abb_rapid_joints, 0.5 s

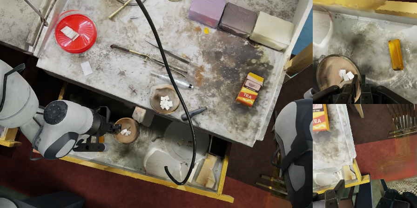R joints -7 11 -6 -123 1 125 -5, 514 -415 151, -13 2 -99, -14 -99 0, 66. L joints 3 49 -15 -143 15 200 140, 395 105 -133, 9 -29 -95, -32 90 -31, 9. Camera 314 -98 968, 21 8 -97, 35 -94 0
T_ROB_R: MoveAbsJ [-6.7,11.3,-5.6,-122.6,0.6,125.3,-4.8], vmax, fine, tool0;
T_ROB_R: g_MoveTo 65.8;
T_ROB_L: MoveAbsJ [3.0,49.3,-15.3,-142.9,14.5,199.8,140.0], vmax, fine, tool0;
T_ROB_L: g_MoveTo 9.2;

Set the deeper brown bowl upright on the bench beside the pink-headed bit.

T_ROB_R: g_MoveTo 65.6;
T_ROB_L: MoveAbsJ [40.1,27.8,-44.0,-153.9,21.2,172.1,145.1], vmax, fine, tool0;
T_ROB_L: g_MoveTo 0.0;
